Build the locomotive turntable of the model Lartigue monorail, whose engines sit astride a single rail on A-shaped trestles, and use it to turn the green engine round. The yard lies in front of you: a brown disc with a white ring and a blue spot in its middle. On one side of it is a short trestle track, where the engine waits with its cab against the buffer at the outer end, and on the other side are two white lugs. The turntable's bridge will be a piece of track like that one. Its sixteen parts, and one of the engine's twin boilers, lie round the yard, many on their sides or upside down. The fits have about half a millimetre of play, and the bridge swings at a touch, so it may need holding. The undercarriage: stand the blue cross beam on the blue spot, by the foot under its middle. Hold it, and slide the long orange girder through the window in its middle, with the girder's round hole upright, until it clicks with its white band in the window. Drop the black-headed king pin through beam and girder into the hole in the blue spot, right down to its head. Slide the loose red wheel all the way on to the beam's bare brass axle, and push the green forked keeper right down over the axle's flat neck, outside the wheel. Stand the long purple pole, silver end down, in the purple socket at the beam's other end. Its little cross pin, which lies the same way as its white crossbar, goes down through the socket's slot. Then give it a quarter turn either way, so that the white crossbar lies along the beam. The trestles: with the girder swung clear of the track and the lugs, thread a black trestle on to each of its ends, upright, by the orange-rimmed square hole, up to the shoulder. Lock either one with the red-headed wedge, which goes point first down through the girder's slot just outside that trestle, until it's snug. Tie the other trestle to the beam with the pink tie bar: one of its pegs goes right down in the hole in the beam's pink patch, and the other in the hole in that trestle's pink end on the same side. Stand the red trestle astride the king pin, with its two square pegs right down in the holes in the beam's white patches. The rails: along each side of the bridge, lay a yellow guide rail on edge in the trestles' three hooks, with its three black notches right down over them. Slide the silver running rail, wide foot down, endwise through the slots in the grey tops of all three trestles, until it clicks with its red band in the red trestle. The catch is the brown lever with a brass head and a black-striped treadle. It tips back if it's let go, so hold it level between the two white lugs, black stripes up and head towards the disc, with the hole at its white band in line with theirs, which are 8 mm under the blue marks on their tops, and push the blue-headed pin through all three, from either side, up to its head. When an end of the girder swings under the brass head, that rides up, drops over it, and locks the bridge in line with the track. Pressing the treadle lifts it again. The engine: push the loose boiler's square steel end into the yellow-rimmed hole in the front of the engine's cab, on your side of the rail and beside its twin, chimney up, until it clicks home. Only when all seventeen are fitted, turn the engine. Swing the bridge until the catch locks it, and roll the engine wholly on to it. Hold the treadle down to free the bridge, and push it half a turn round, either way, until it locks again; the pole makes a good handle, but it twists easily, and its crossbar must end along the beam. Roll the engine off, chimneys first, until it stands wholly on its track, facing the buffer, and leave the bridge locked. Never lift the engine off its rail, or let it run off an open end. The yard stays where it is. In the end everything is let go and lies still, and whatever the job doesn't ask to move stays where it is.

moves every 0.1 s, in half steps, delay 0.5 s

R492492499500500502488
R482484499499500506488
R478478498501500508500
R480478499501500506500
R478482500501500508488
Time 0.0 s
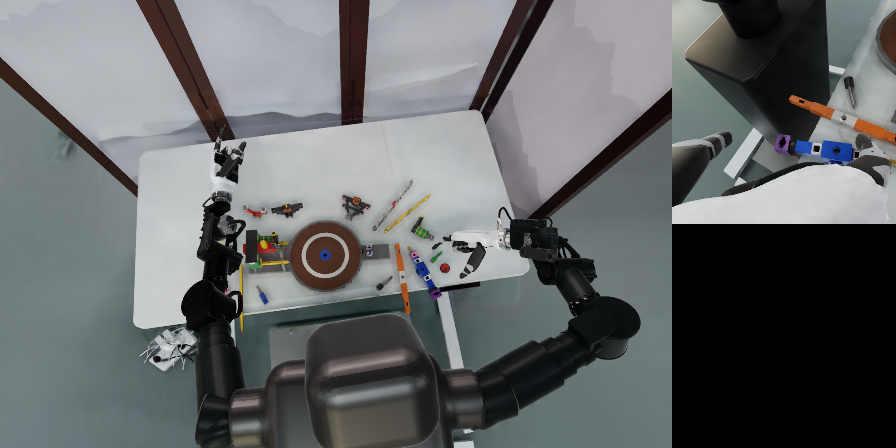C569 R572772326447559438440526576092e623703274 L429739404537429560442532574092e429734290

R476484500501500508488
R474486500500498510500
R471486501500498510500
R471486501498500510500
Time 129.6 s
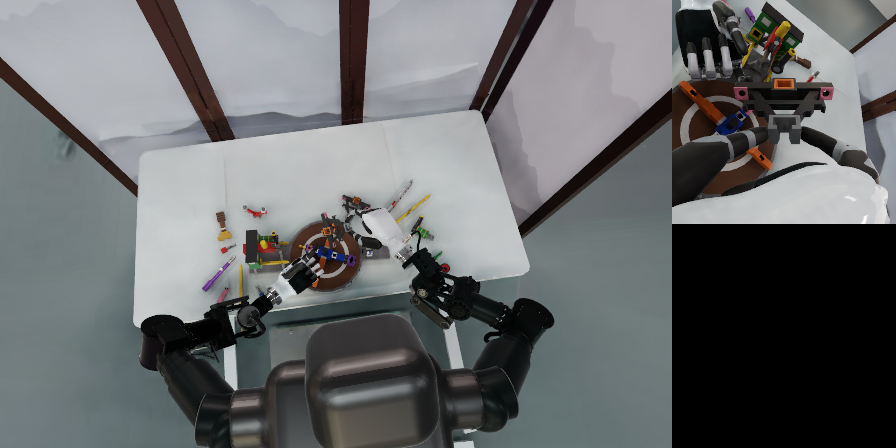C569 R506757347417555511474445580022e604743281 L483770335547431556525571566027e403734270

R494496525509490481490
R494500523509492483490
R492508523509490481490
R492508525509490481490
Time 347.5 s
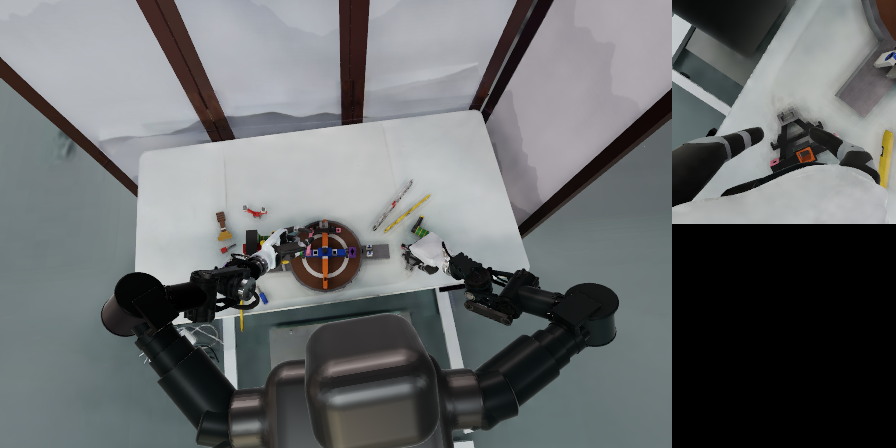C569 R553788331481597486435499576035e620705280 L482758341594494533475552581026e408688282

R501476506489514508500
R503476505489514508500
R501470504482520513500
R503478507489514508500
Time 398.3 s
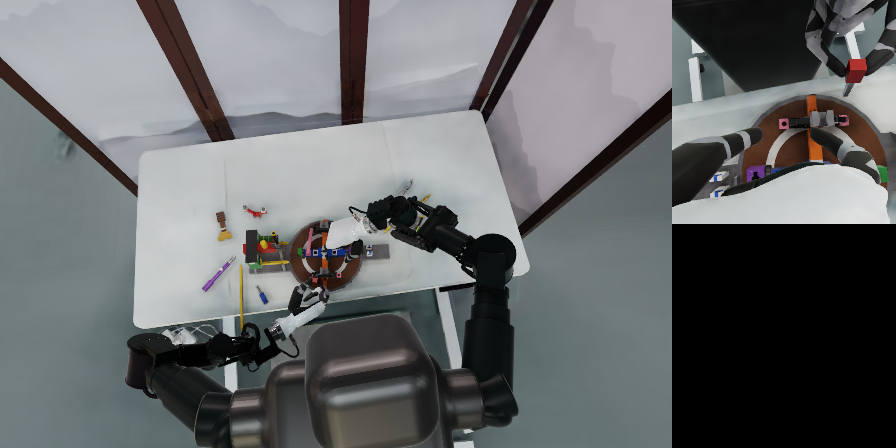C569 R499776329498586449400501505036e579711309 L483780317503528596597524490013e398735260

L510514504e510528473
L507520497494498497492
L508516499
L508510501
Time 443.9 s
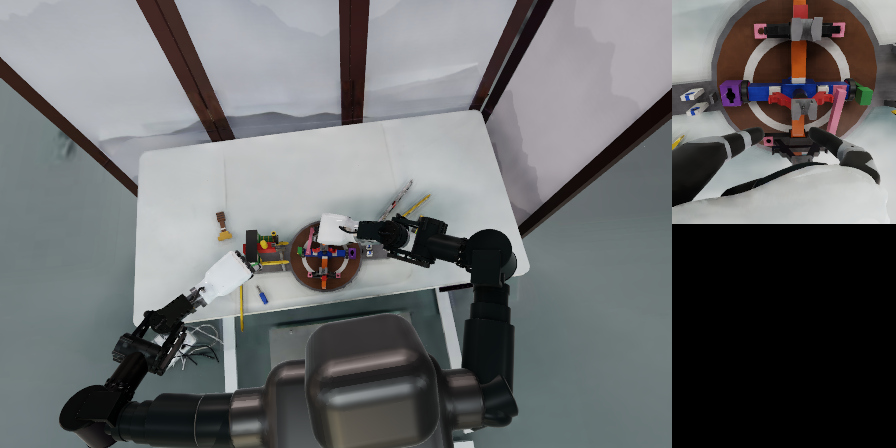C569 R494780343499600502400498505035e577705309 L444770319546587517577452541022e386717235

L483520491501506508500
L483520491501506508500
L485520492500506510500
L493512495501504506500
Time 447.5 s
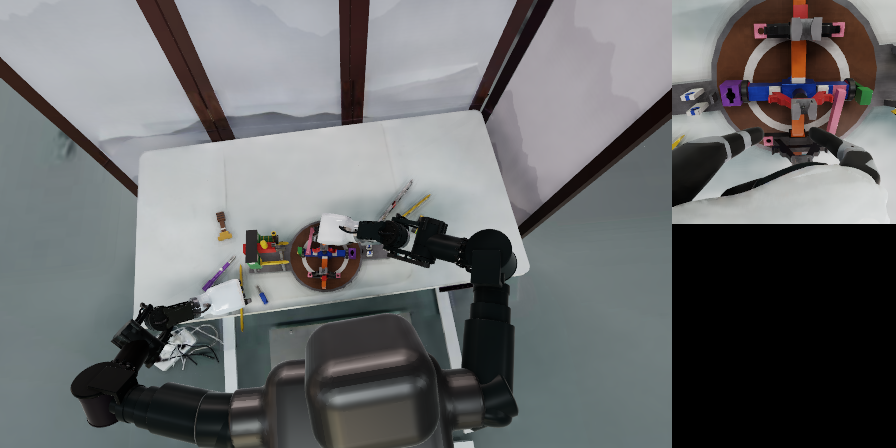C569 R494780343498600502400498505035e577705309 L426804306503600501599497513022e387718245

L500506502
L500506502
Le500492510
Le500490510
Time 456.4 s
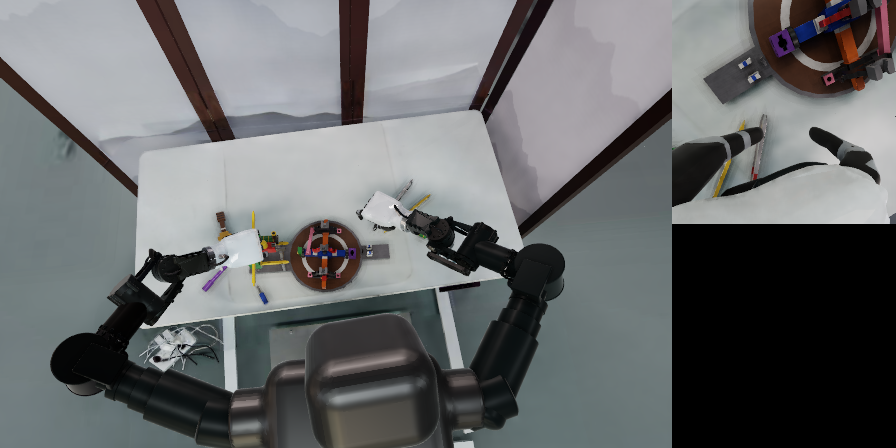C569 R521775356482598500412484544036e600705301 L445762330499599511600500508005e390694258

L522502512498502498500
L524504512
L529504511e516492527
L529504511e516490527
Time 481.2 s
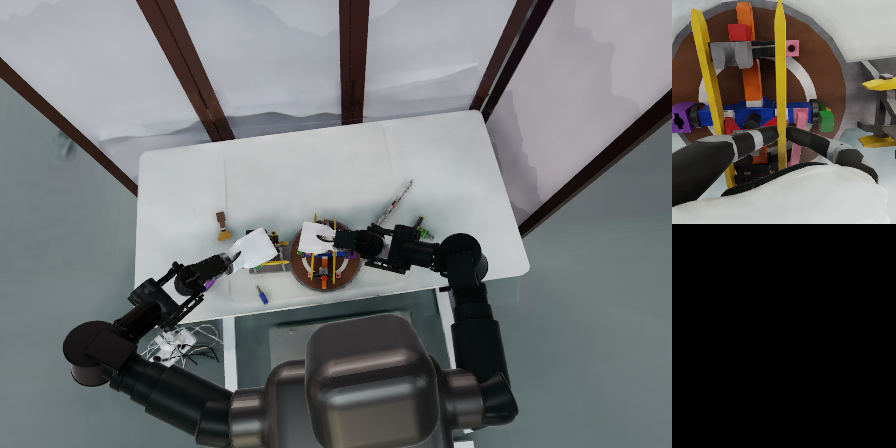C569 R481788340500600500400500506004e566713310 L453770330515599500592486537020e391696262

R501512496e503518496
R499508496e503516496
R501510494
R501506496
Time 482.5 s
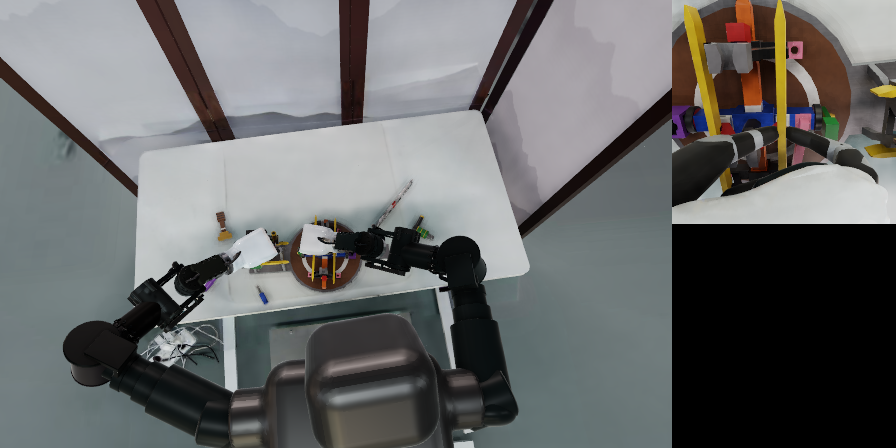C569 R481791339500600501400500504004e566716309 L453770330515599500592486537020e391696262

R502504500500498498500
R502506500
R502506500
R502506500500500498500
R502508500
R500508500
R500508500
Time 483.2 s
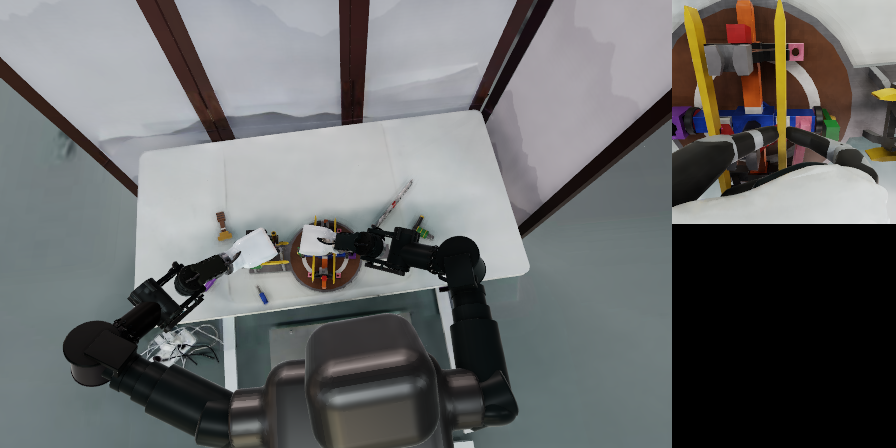C569 R481792339501600501400501503004e565716309 L453770330515599500592486537020e391696262

R500508498
R500508498
R500508500
R500504500
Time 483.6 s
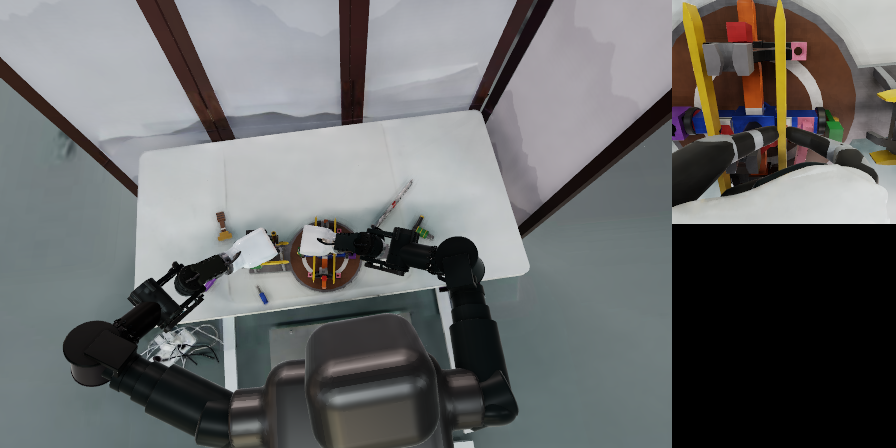C569 R482793340502600501400502503004e565717309 L453770330515599500592486537020e391696262

hold
hold
hold
R500504500
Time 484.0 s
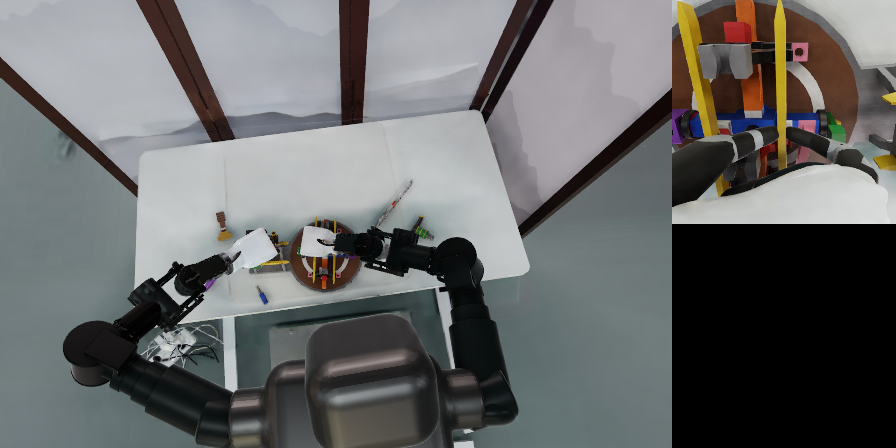C569 R482795339501600501400501503004e565717309 L453770330515599500592486537020e391696262

R500508500
R500506498
R500506498
R500506500
R500504500
hold
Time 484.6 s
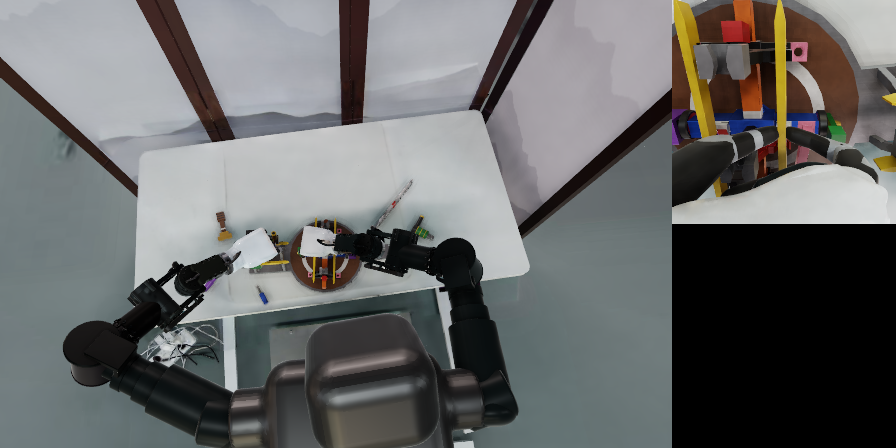C569 R482795340502600501400502503004e564718309 L453770330515599500592486537020e391696262

hold
hold
R502502500498500498514
R500502500500500500509
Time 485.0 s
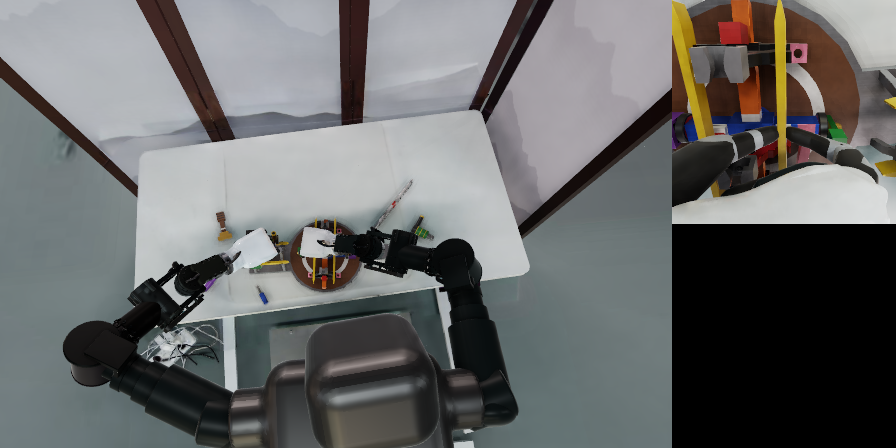C569 R481796339501600501400501503004e564719309 L453770330515599500592486537020e391696262

R502498498500500500516
R501490496500500500516
R501482494500500500509
R497474491
R500472490502502502496
R502470490504504501500
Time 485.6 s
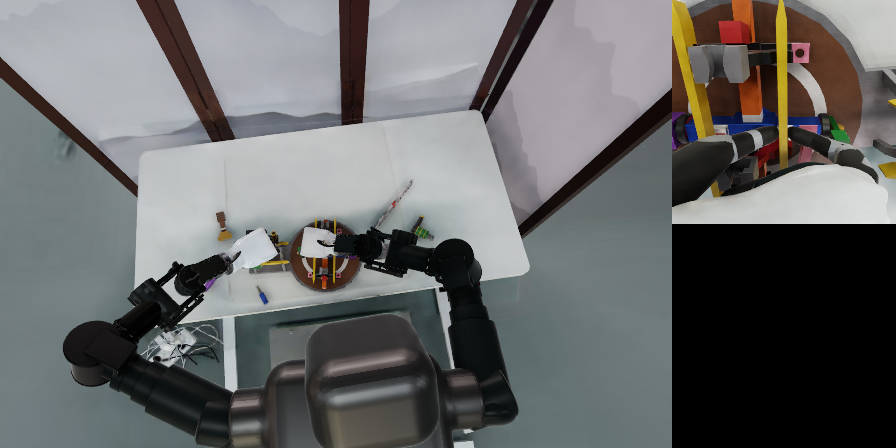C569 R482797339502600500400502503010e564719309 L453770330515599500592486537020e391696262

R502470490
R499474494502502500500
R508476503506506501500e518494499
R515474508508508499500e524494500
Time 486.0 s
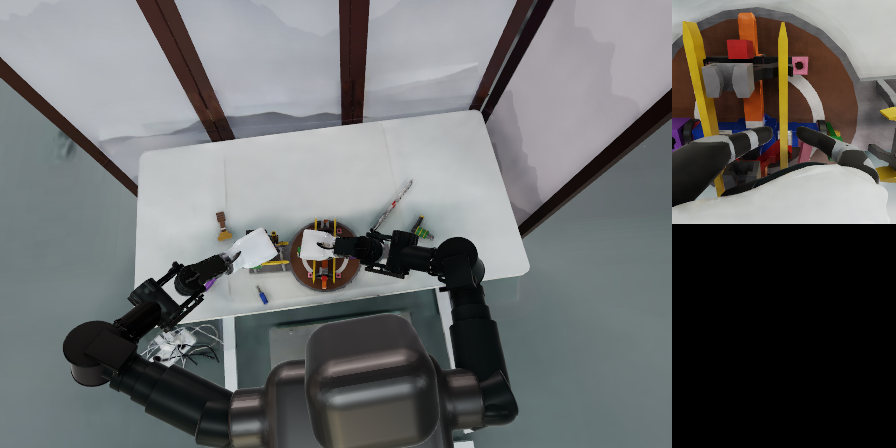C569 R482794336502600500400502503018e565717309 L453770330515599500592486537020e391696262

R521476509507510497500
R521476509506510499500
R518472511508508499500
R518472511508508499500
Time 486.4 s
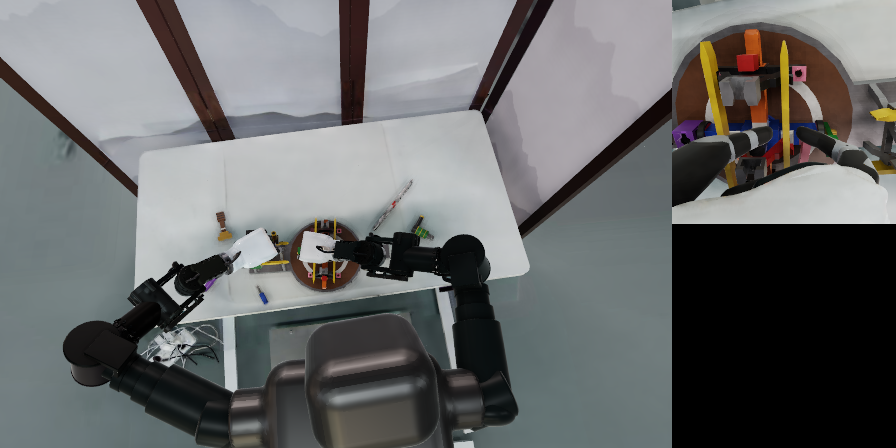C569 R482790334502600503400502505018e568714310 L453770330515599500592486537020e391696262

R511478508504506499500
R514486512504506499500
R517486517506506499500
R521486520506506499500
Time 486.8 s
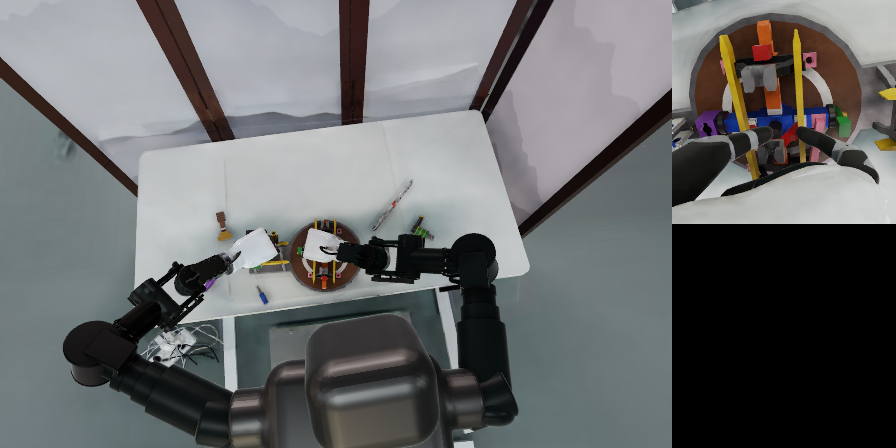C569 R486786335504600507401503512018e572713310 L453770330515599500592486537020e391696262

R523486522506508499500
R525486522506508499500
R523486520506506499500
R523486520506508499500
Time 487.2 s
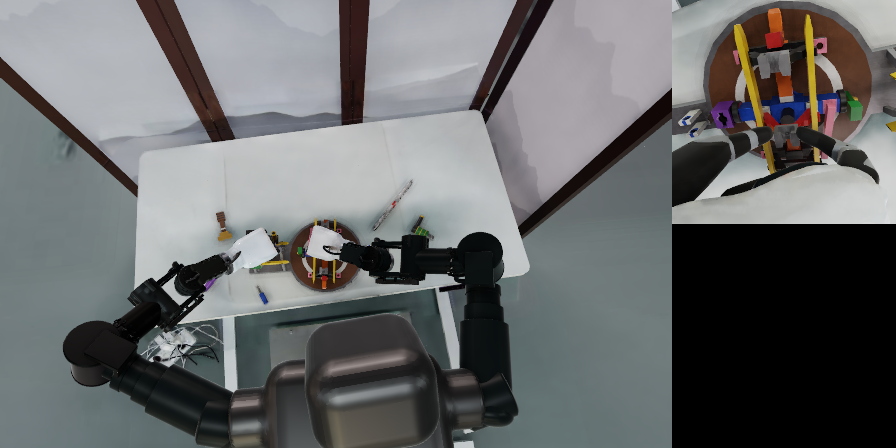C569 R489783337506599511401504517018e574711310 L453770330515599500592486537020e391696262

R516490515506506499500
R516492515504504499500
R521494518504504499500
R525494522506506499500
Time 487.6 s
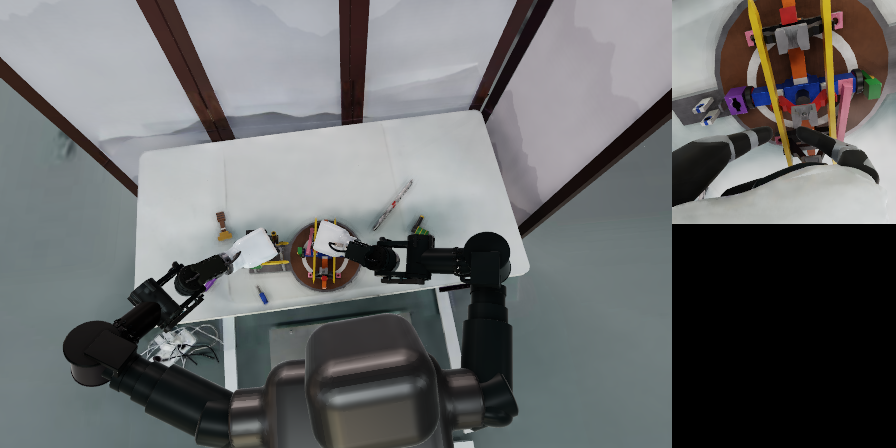C569 R494781341508599514402504521018e577709309 L453770330515599500592486537020e391696262

R523496520506508499500
R523498518506508499500
R523498518504506499500
R525498520504506499500
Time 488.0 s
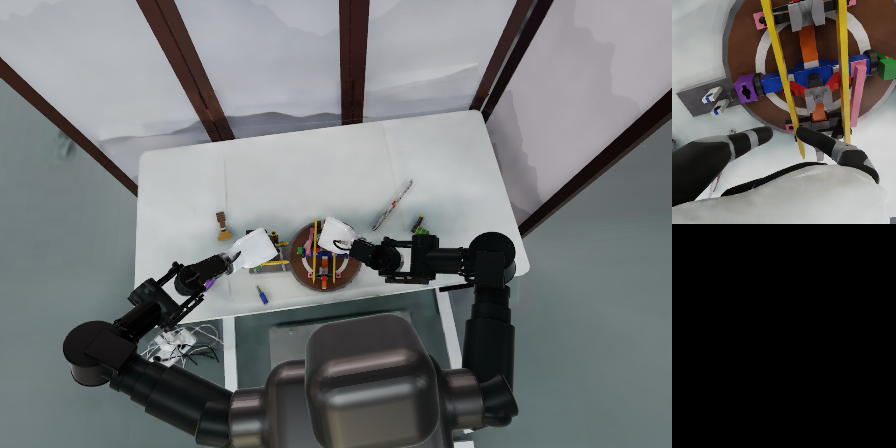C569 R497780343509598517403505525018e579709309 L453770330515599500592486537020e391696262

R518498515
R518500515504504501500
R521502518504506499500
R525506520504508499500
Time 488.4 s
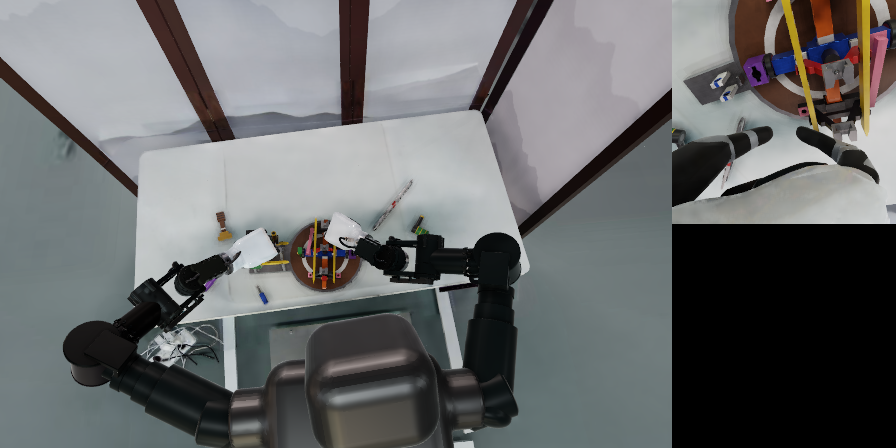C569 R502779347511597521405505530018e582708308 L453770330515599500592486537020e391696262

R523504522504506499500
R525504520504506499500
R523504520506506499500
R525506520506508499500
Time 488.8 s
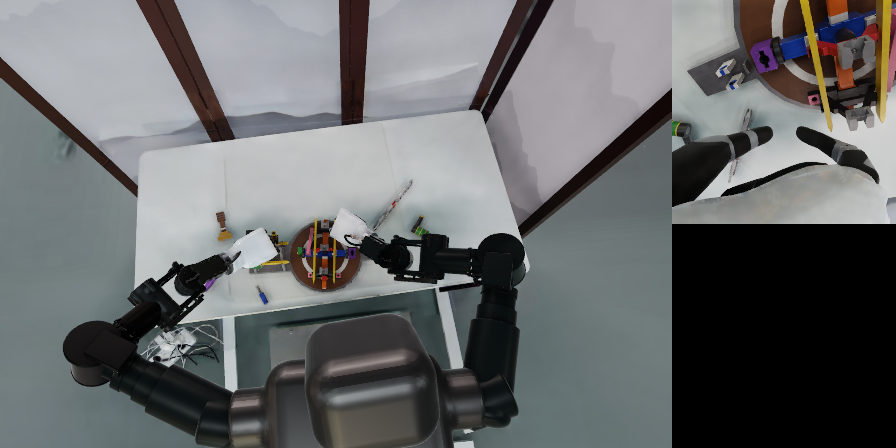C569 R506780350513596523406505533018e584708308 L453770330515599500592486537020e391696262

R518502515502506500500
R518504515502504500500
R519508519504506499500e511518494
R523512520504508499500e511522494
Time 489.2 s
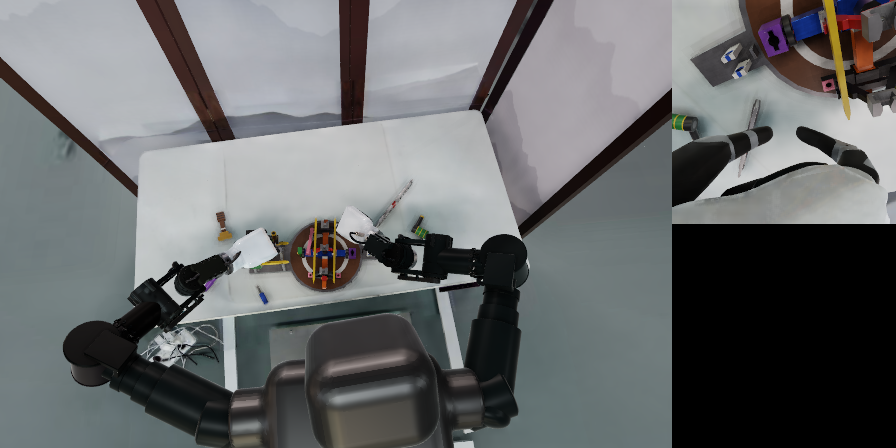C569 R511781354515595526407505537018e585709307 L453770330515599500592486537020e391696262

R526516516504508499500
R525512518504506499500
R523510518504506499500
R523510520504506499500
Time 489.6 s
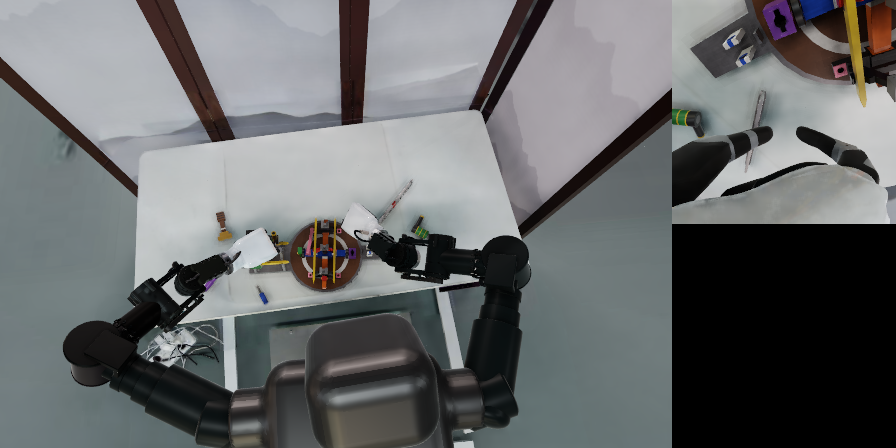C569 R514782357517594528409504540018e586710307 L453770330515599500592486537020e391696262

R516506515
R516508515504506501500
R518512515506506499500e505522493
R520518513504506499500
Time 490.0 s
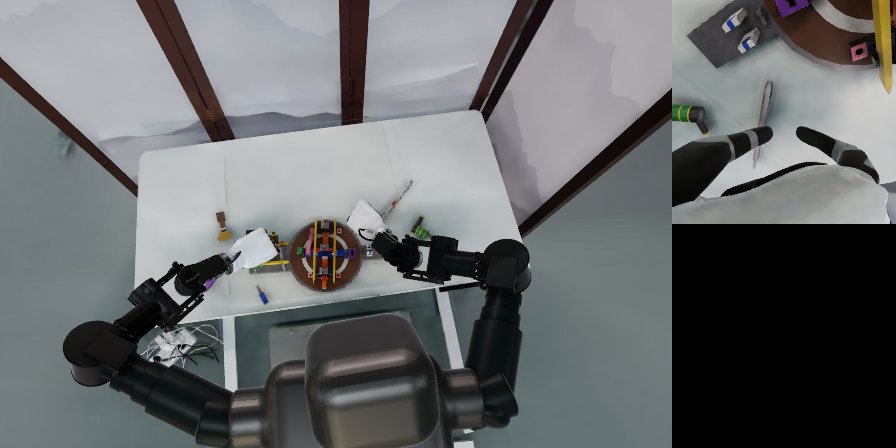C569 R519785360519593530410504544018e588713306 L453770330515599500592486537020e391696262

R520522511502508498500
R518518515504506499500
R514516514504504499500
R516516515504506499500
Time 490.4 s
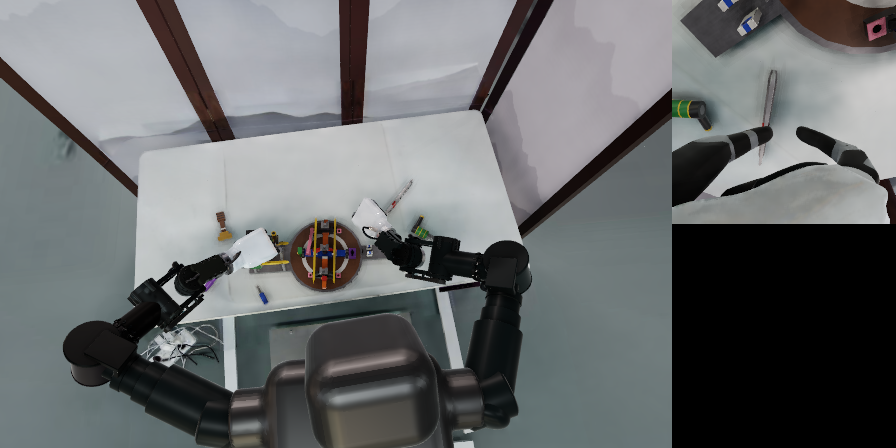C569 R522787363521592533412503548018e588715305 L453770330515599500592486537020e391696262

R510512512e503524492
R509516510504504501500e504530490
R513526506502506498500
R511522506502506498500
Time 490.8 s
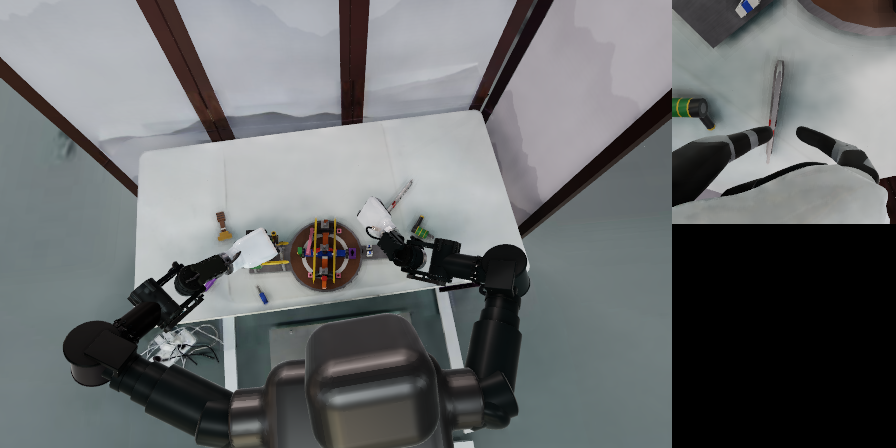C569 R526790366524591535414503551018e589719304 L453770330515599500592486537020e391696262

R507516507504506501500
R507516507
R505516507502502500500
R505512507502504498500e500526490
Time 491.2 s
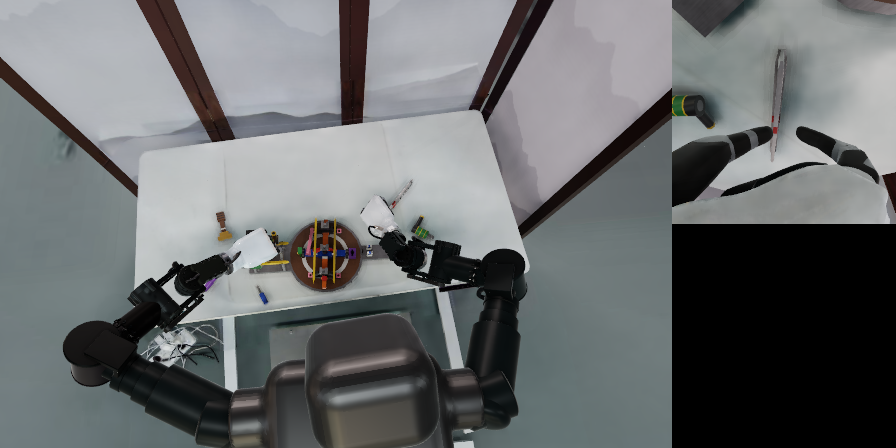C569 R529793369526589537416502555018e589723303 L453770330515599500592486537020e391696262

R503510505e500528488
R506518499500504500500
R506512503
R501508504
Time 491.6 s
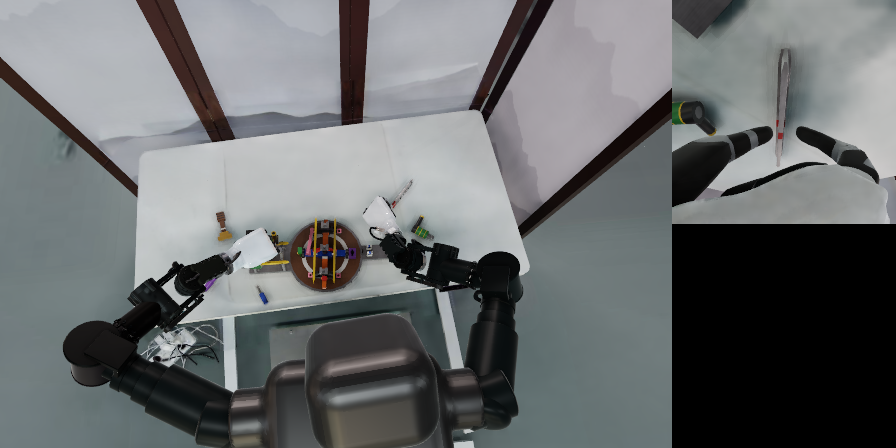C569 R531797370528588538418501557018e588726302 L453770330515599500592486537020e391696262

R501508504502500500500
R500508502
R500506502500502500500
R499506504
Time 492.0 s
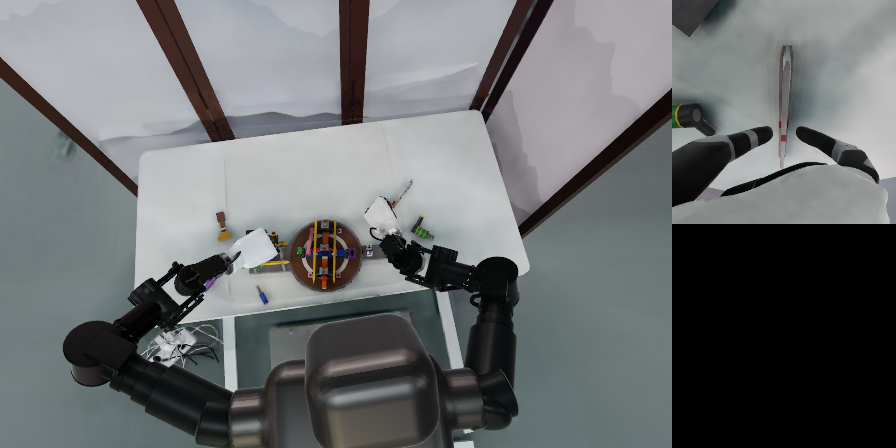C569 R533799371530587538420501559018e588730301 L453770330515599500592486537020e391696262

R500506502
R500506502502502500500
R502508502
R500508502
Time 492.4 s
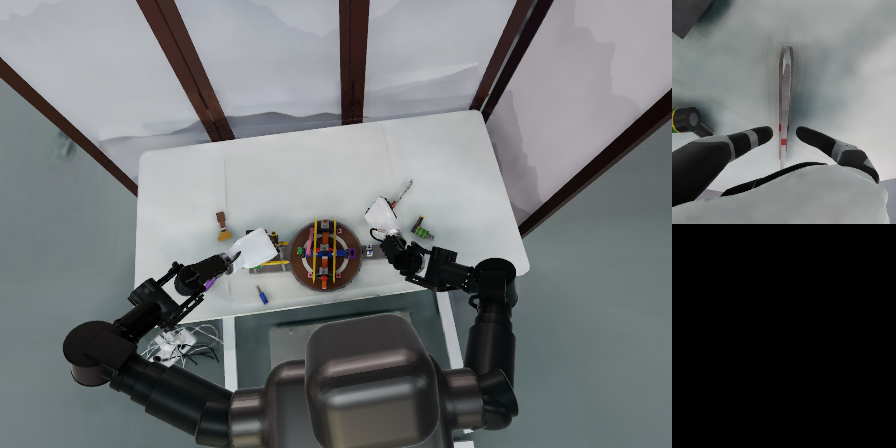C569 R533801372530587539420501560018e587731300 L453770330515599500592486537020e391696262

R499506504
R499506504
R500508502502502500500
R500506502
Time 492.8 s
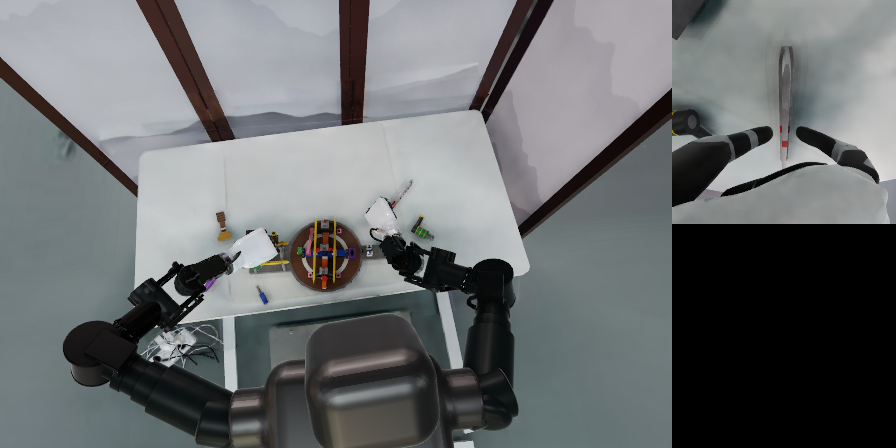C569 R534802372531587539421500561018e586732300 L453770330515599500592486537020e391696262

R496502499
hold
hold
hold
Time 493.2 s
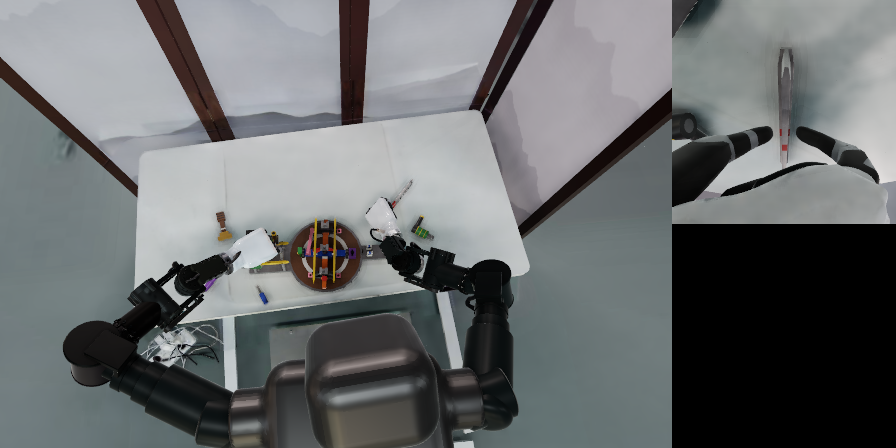C569 R534804373531586540421500561018e585733300 L453770330515599500592486537020e391696262

R500506502
R501510504
R502510502
R500510502
R500510502
R502508500
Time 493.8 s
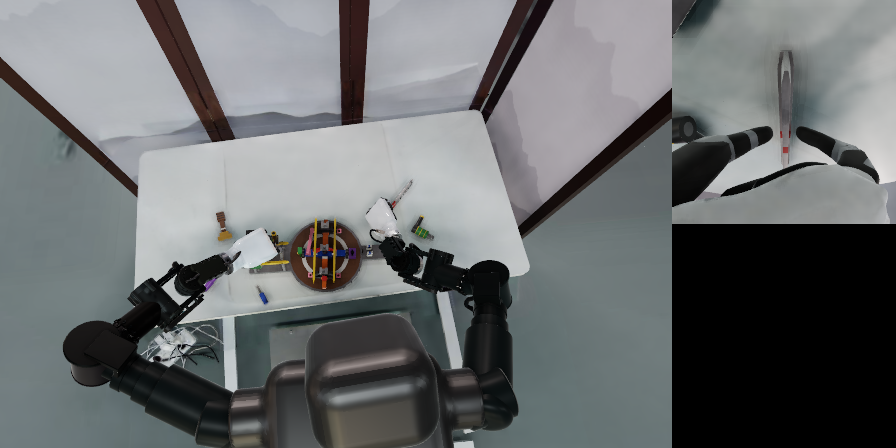C569 R534804373531586540421500562018e585734300 L453770330515599500592486537020e391696262

R502508500
R502510502
R500508502
R500504502498498500493
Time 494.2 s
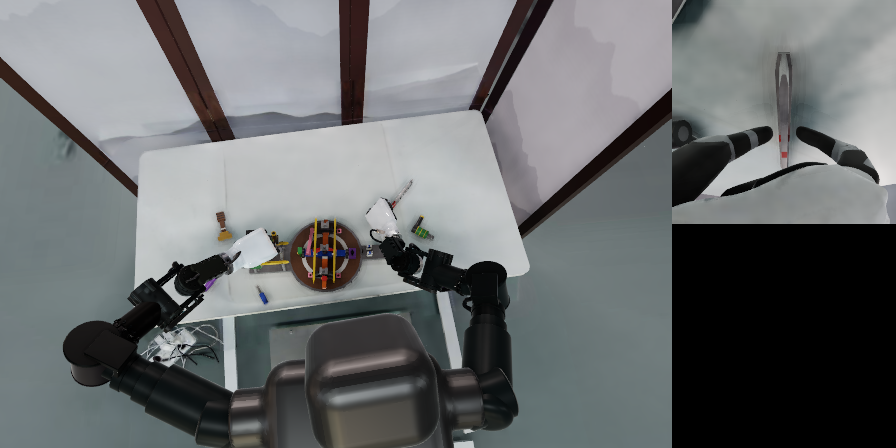C569 R534806374531586540422500562018e584735300 L453770330515599500592486537020e391696262

R499504504498498500493
R503500507500500500494
R501500504
R499500504500500500496
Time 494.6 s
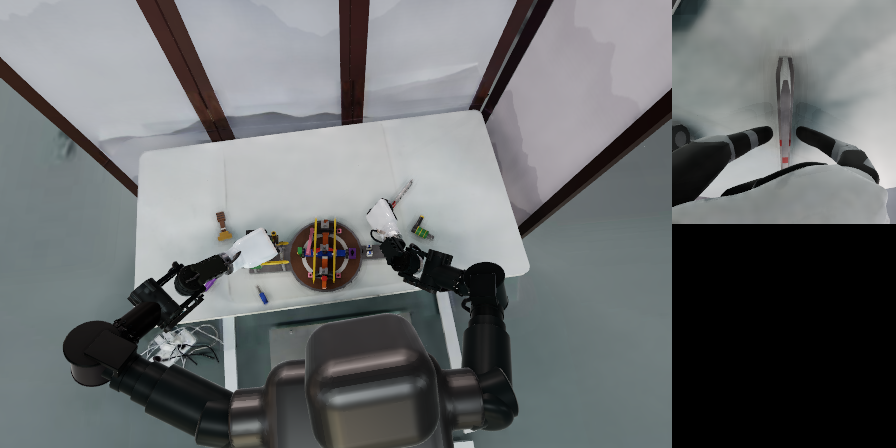C569 R535808374531586540422500562018e583736299 L453770330515599500592486537020e391696262

hold
hold
hold
hold
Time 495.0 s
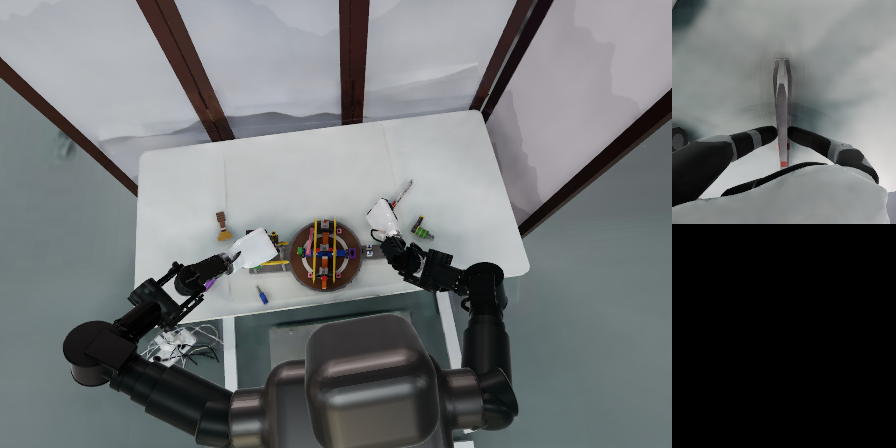C569 R535809374531586539421500562006e583736299 L453770330515599500592486537020e391696262

R498494500
R498490500
R500484502
R505478505
R505482505
